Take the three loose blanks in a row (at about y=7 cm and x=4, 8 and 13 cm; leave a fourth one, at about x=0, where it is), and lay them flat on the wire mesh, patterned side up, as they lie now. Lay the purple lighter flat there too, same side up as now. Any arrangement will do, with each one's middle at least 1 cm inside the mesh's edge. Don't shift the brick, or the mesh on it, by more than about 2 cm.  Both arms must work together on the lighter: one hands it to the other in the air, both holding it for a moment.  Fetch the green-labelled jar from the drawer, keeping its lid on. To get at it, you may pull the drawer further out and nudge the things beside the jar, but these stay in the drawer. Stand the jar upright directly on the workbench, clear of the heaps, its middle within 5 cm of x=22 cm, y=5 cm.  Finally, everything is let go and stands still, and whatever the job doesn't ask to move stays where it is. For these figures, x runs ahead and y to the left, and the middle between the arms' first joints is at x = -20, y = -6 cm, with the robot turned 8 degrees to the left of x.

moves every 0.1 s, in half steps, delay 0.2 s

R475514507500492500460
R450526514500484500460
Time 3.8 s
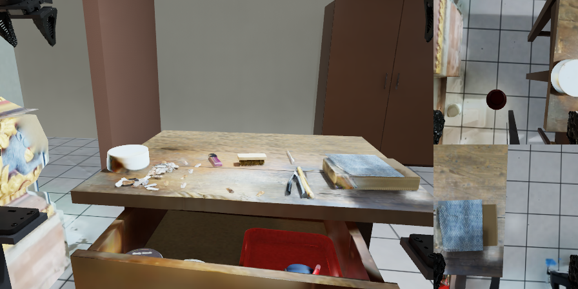C516 R619490413505587549599502487094 L398493444505588547599500489094

R428536518500476498464
R423530521504476497484
R425522523507480497492
R450508518510488498500
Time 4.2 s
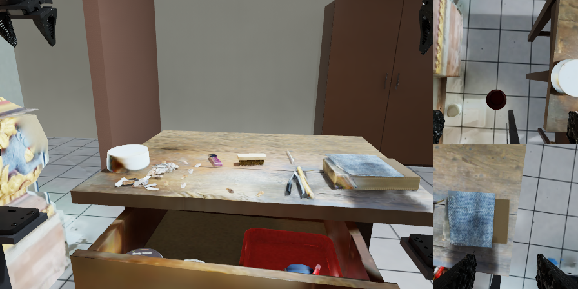C516 R608498415497589545600503501040 L398493444505588547599500489094

R452510517510490498500
R447514520510488498500
R429524522508482498500
R447514518508486498500
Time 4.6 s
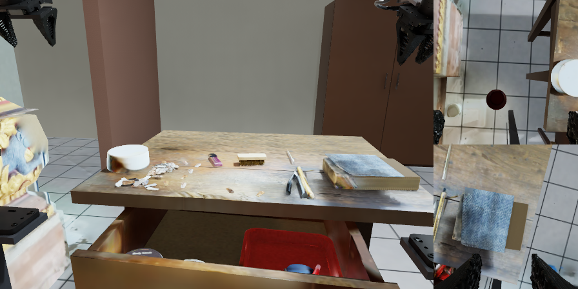C516 R599503417493589544599502511040 L398493444505588547599500489094

R449514522508488498500
R444520525508486498500
R428532526504482499500
R445526523504486501500
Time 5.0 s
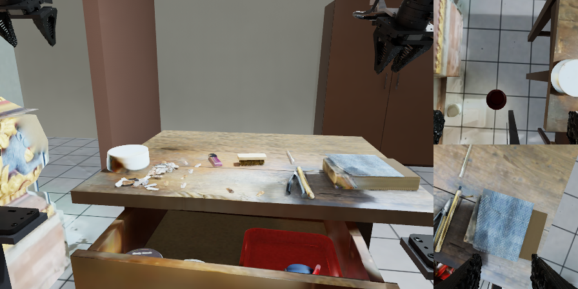C516 R589507419489589544597501523040 L398493444505588547599500489094

R446528527502488502500
R440530528504486501500
R424538529502480500500
R442530525502484500500
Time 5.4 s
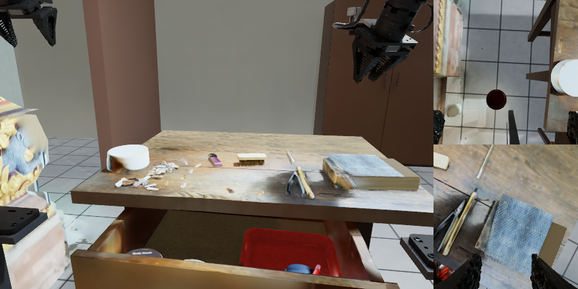C516 R579512422484589543594501533040 L398493444505588547599500489094

R444530527502486500500
R438530528504484499500
R424538527502478500500
R439532522502482500500
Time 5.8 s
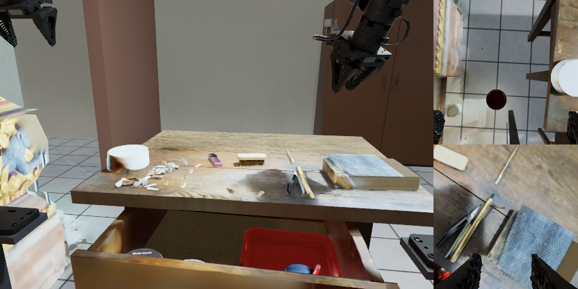C516 R569517425480589540590501543040 L398493444505588547599500489094

R441532523502482500500
R433532523502480502500
R419538526502474500500
R435530523502478500500
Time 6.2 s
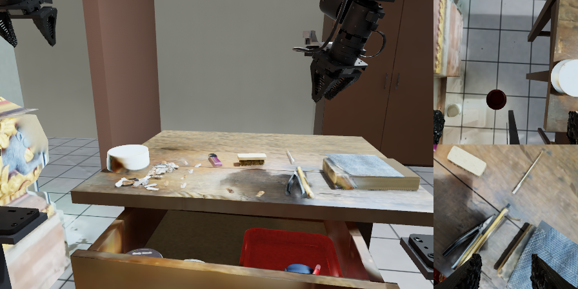C516 R560523427477590537586501551040 L398493444505588547599500489094

R434524525504478501500
R426516528507476505500
R410520531507472505500
R422510527505476507500
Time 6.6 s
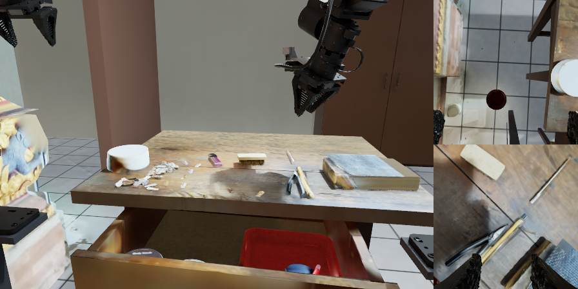C516 R551531429476591533581500559040 L398493444505588547599500489094

R420510528505474507500
R416510528505472507500
R404518529505468507500
R418514520503474507500
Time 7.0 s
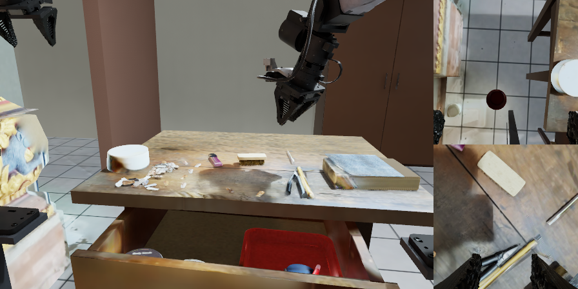C516 R541536433474592530574499567040 L398493444505588547599500489094

R420516519502474508500
R415514522502472508500
R401520527502468508500
R419518515501474506500
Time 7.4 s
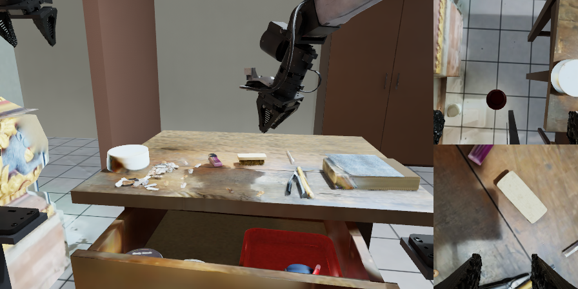C516 R531541436470592527566499575040 L398493444505588547599500489094

R421520511499474506500
R417518514499472506500
R402520521499468506500
R422522509497472505500
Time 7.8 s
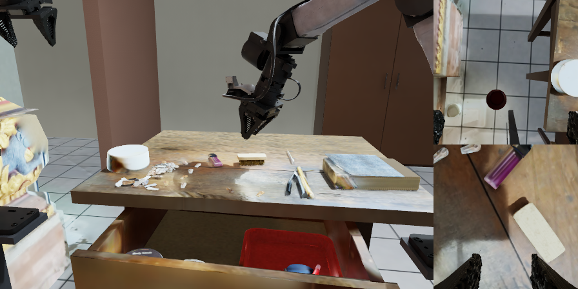C516 R520546440467591524557499582040 L398493444505588547599500489094

R429526499494472503500
R436524494492474502500
R433522499492474502500
R439524491492476500500
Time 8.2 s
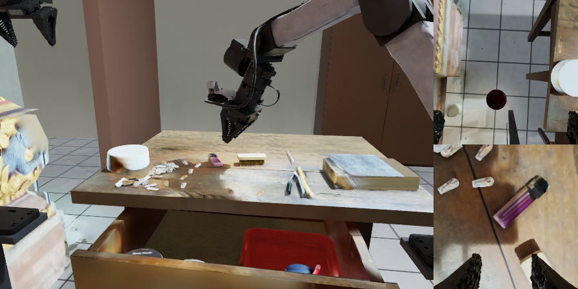C516 R509550444463590521547498588040 L398493444505588547599500489094

R456524482489480498500
R466520480489482498500
R470518481489484498500
R470516483490486500500
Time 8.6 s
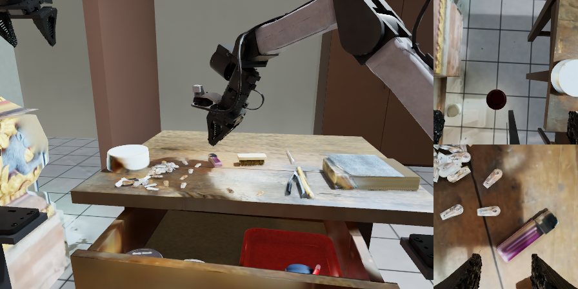C516 R501552446462590519540498592040 L398493444505588547599500489094

R472518481489486498500
R475518478489486498500
R475518478489486498500
R475518478489486498500
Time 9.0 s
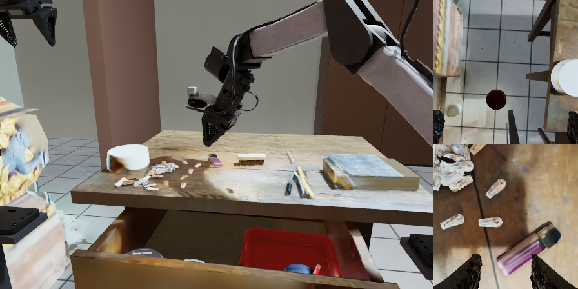C516 R498553447461590517537498593040 L398493444505588547599500489094

R479516477489488498500
R485514476490490500500
R491514473489492498500
R491512475490492500500
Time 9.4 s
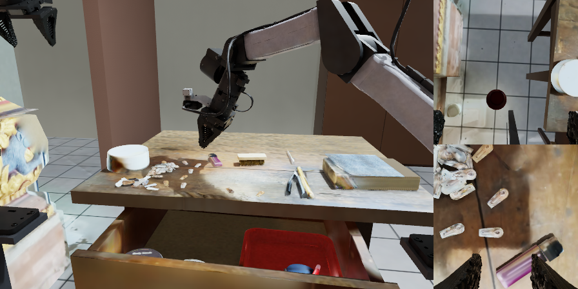C516 R496554448461591516534498594040 L398493444505588547599500489094

R492512477490492500500
R492512477490494500500
R492510481492494500500
R495506485494496499500
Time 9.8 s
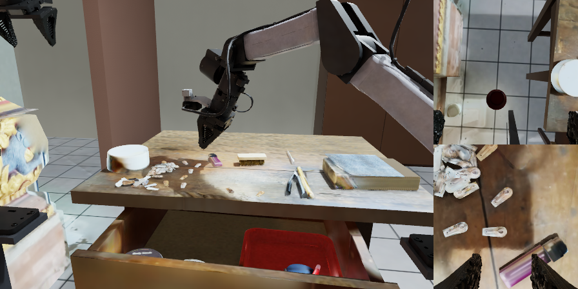C516 R495555447461591514533500594040 L398493444505588547599500489094

R497502493
hold
hold
hold
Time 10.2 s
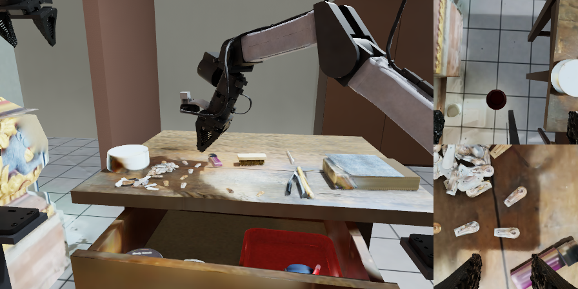C516 R494556444461591510531502595040 L398493444505588547599500489094

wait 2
R493520505500502498500
R485536507499502496500
R485540505
R488542500499502494500
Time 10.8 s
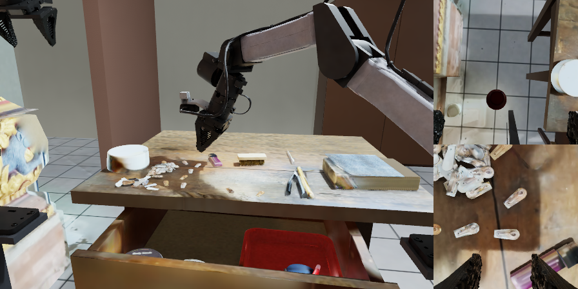C516 R493557445460591511531502595040 L398493444505588547599500489094

R492532500499502494500
R491520506
R495516507503504495500
R499518504501504496500
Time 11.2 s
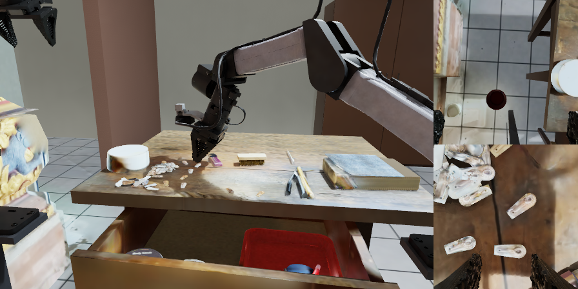C516 R491564445462592508529504596040 L398493444505588547599500489094

R501518504501504496500
R501518506501506496500
R503516506503506495500
R501514506504506497500
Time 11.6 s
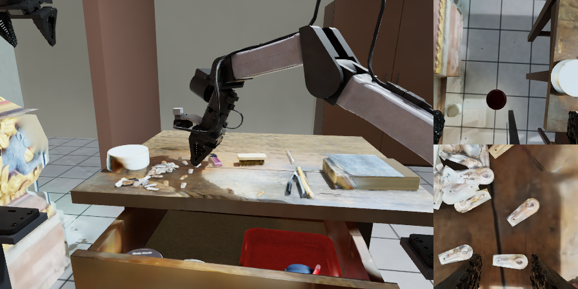C516 R490566445462592507529504596040 L398493444505588547599500489094

R501514506504506497500
R502514508504506497500
R501512506504506497500
R502512508504506497500
R502512508504506497500
R502512508504506497500
R501512506504506497500
R501512506504504497500
R503512506
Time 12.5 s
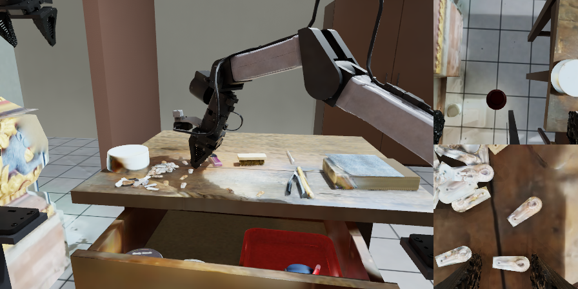C516 R490567445463592508530504595040 L398493444505588547599500489094

R506512501
R506512499
R507512497
R509510494
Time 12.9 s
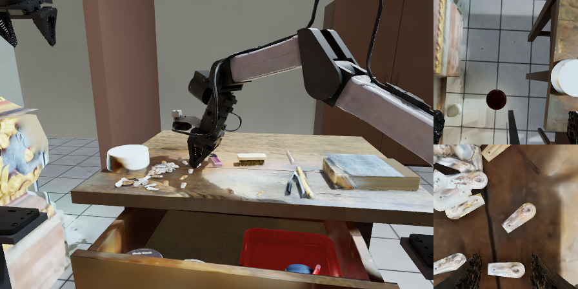C516 R489567446462592511531502595040 L398493444505588547599500489094

R509510494
R509510494497500496481
R509510494497500496481
R509510494497500496489
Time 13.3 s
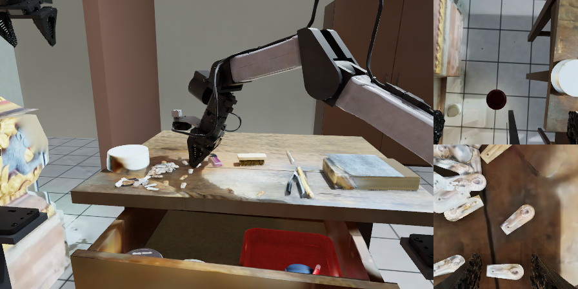C516 R489567446462592511531502595031 L398493444505588547599500489094

R509510494497500494495
R509510494497500496495
R509510496497500496495
R509508496497500496505
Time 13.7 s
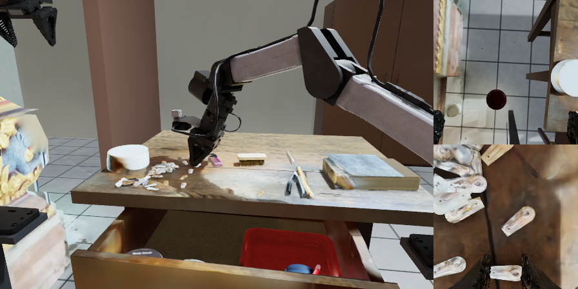C516 R489567446461592511531502595025 L398493444505588547599500489094

R509508496
R507508497
R507508497
R509508496
R507508497
R509508496
R507508497
R507508497
R509508496
R507508497
R507508497
R507508497
R513482491
R518456486
R531426482497502496490
R547398479
R566378481500504500490
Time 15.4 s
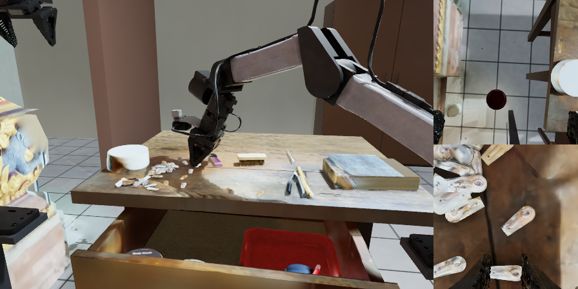C516 R490567445463592510531502595025 L398493444505588547599500489094

R570358493505506507490
R545362512513506514490
R538358529520506521490
R540368527523504522490
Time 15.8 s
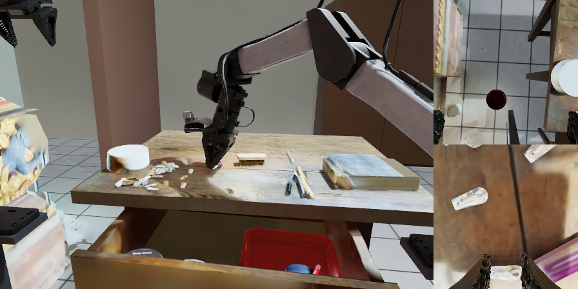C516 R503563439473596502535508593025 L398493444505588547599500489094

R553378520520504521490
R558378528523504522490
R557380534527504525490
R555386532527504525490
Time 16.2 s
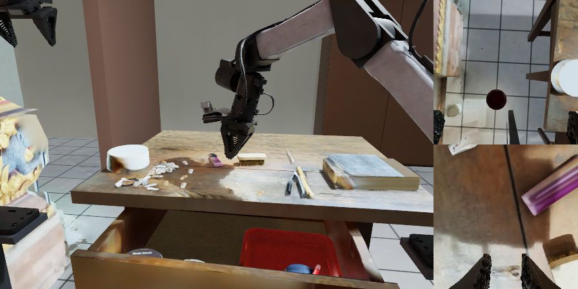C516 R516557437476597501540509591025 L398493444505588547599500489094

R552398529530502527490
R550404529530502527490
R552412527530502527490
R551412531530502527490
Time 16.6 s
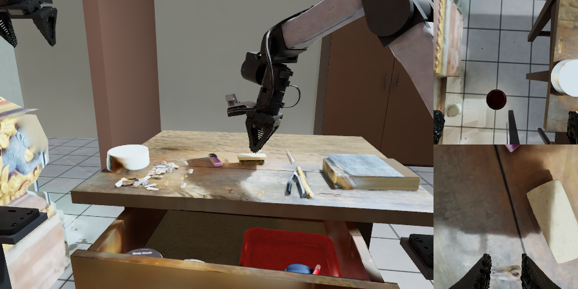C516 R531554435477597502544509589025 L398493444505588547599500489094

R551416531530500527490
R549418531530500527490
R550420529530500527490
R550422529532500527490
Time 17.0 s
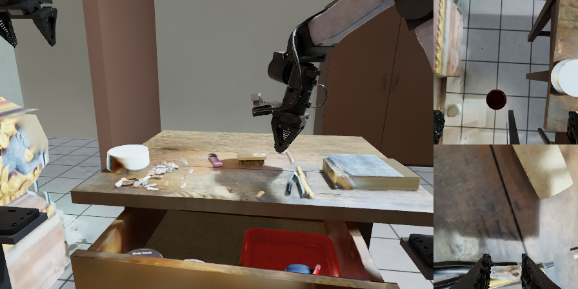C516 R546554433477597503549508587025 L398493444505588547599500489094

R550424529532498527490
R552424529531498525490
R553426531533498522490
R552430529533498522490
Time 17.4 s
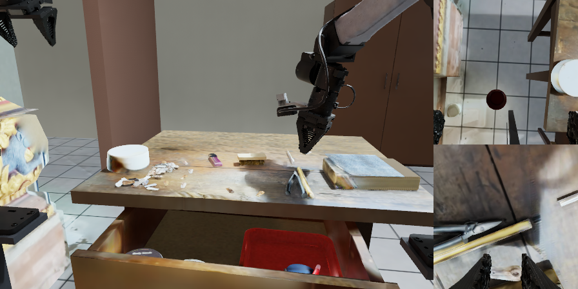C516 R560554431476597504553509584025 L398493444505588547599500489094

R554434528532498520490
R556436528532498520490
R547450532532498518490
R537462534534498518490
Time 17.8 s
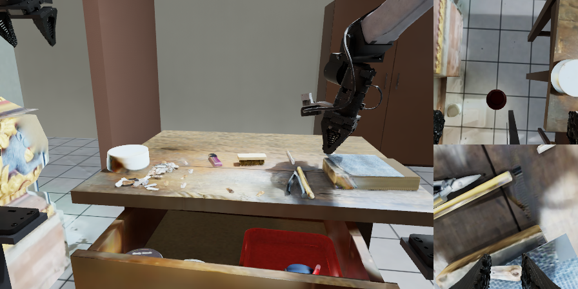C516 R574554429475597506557510582025 L398493444505588547599500489094

R519472537534496516490
R508474541536496516490
R495470550536494516490
R493476550535494514490
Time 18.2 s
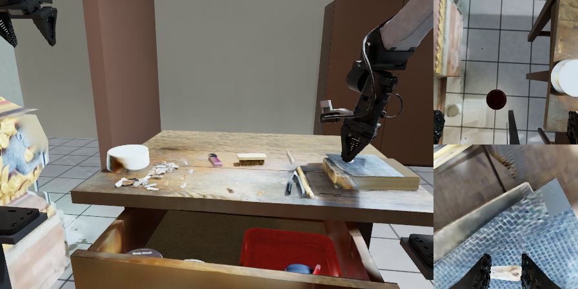C516 R581558427473596506558511580025 L398493444505588547599500489094

R493484550532496510490
R493494548530496508490
R493494548528496507490
R493494548526496507490
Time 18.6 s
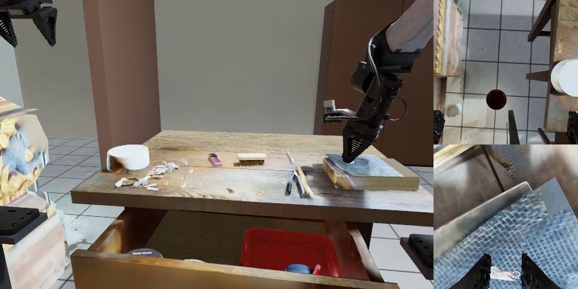C516 R581558427470595509558510581025 L398493444505588547599500489094

R493492548526496507515
R493492548526498507515
R493494548526498507511
R498494543523498504500
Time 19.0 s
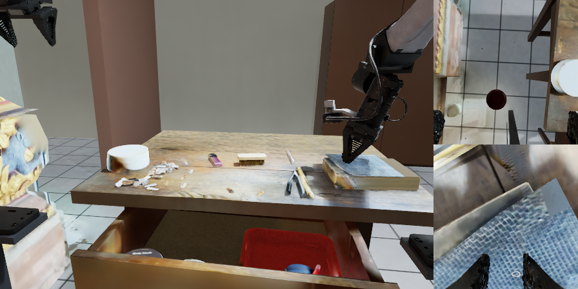C516 R580558428468594511557510582038 L398493444505588547599500489094

R499494537519498503500
R501494535519498503500
R500468533517498503500
R498442533517498503500
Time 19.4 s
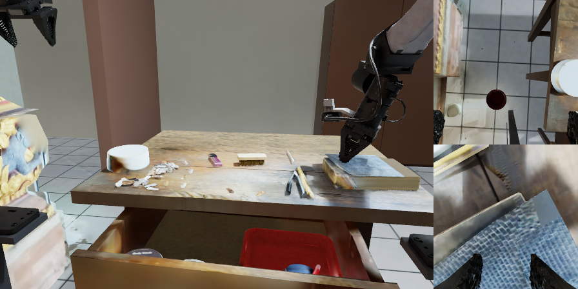C516 R580558429468594513557508582038 L398493444505588547599500489094

R488426533517496503500
R479408537519494503500
R456410537521490504500
R437418532520486506500
R413432527520482506500
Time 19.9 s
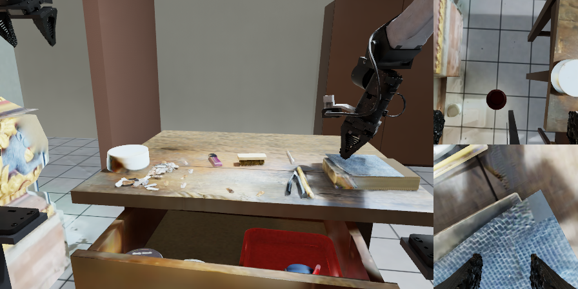C516 R580554430470595512556507582038 L398493444505588547599500489094

R404440531520484508500
R409448534518486509500
R407454534518488509500
R405452537518488511500
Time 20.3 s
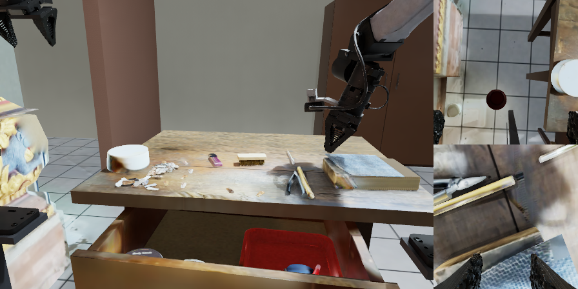C516 R567552429469595509546507588038 L398493444505588547599500489094

R397450536518486511500
R391448539519484513500
R389450540519484513500
R391450535517486513500
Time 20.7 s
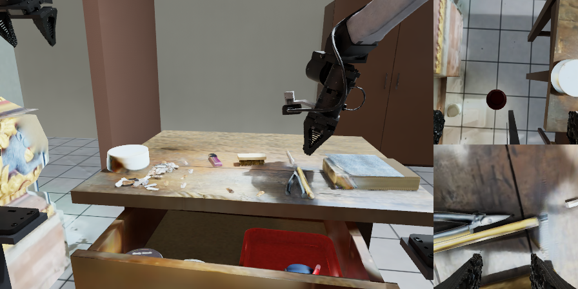C516 R554553430469595506538507592038 L398493444505588547599500489094

R390450531517486513500
R388450530517486515500
R387450528515484515500
R387452528515484515500
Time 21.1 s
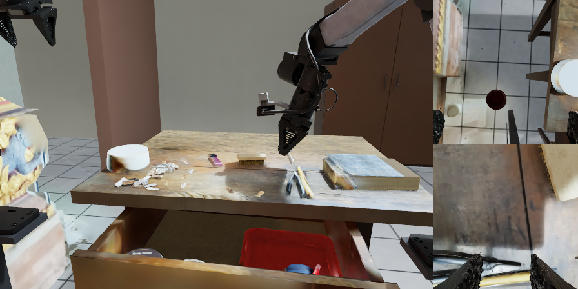C516 R540554430469595503529506595038 L398493444505588547599500489094

R385452528513484516500
R384454524513484516500
R384456522513484516500
R386460520511484514500
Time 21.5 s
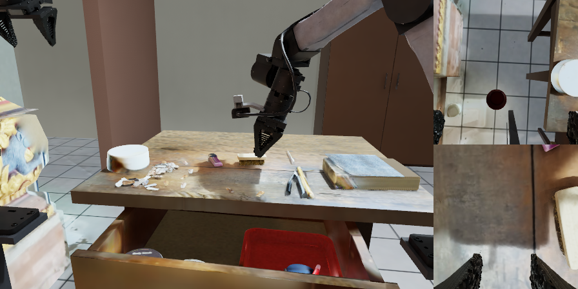C516 R525556432468595501520506598038 L398493444505588547599500489094

R388462519511482514500
R392464519511484514500
R403464515511484514500
R415462512509486515500
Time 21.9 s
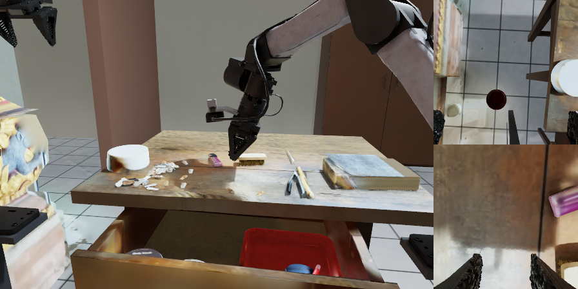C516 R510559433468595498511506599038 L398493444505588547599500489094

R425458512509488517500
R439454514509490517500
R445452513509490517500
R445452513509490517500
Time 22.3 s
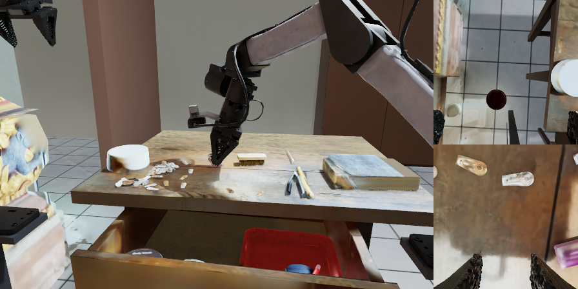C516 R502561433469595496506506600038 L398493444505588547599500489094

R445452513512490518500
R447452508512490518500
R449450508509490517500
R447450512512490518500
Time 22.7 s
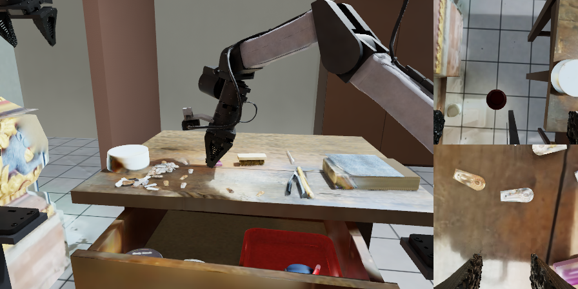C516 R499563433469595495504507600038 L398493444505588547599500489094

R448450514512490518500
R457450510509492517500
R460446512510492519500
R463444511510492519500
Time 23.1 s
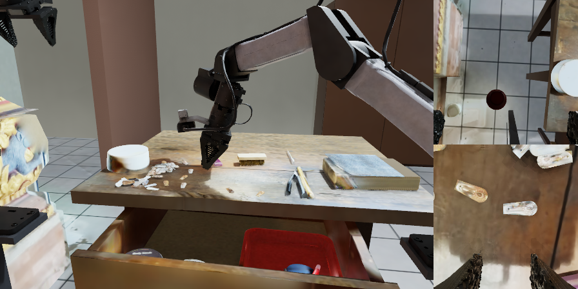C516 R496564433469595494502507600038 L398493444505588547599500489094

R465444509510494519500
R465444511512494518500
R463444511512494518500
R465446511510494519500
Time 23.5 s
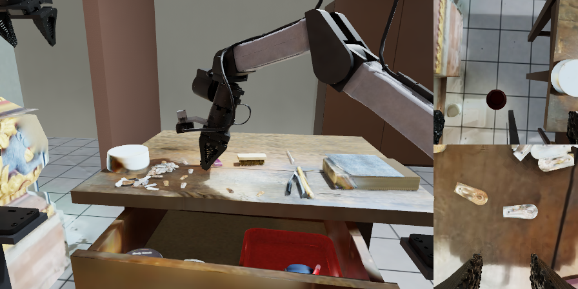C516 R496564433469595494502507600038 L398493444505588547599500489094

R471452510509496517500
R480466504505496513500
R488474502504498509500
R491476504503498507500
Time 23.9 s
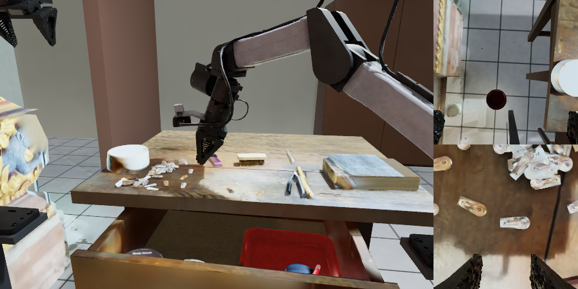C516 R493560434466594495499505600038 L398493444505588547599500489094

R493478505503500506500
R496480503
R497482505
R499486504
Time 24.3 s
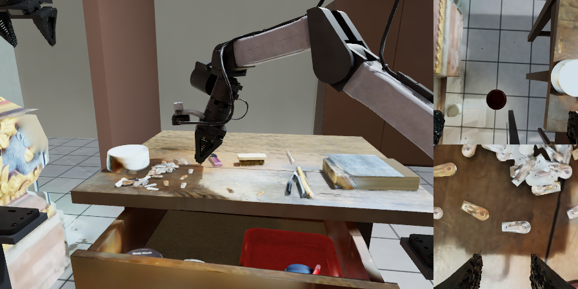C516 R492559433464593495499505600038 L398493444505588547599500489094

R498494502
hold
hold
hold
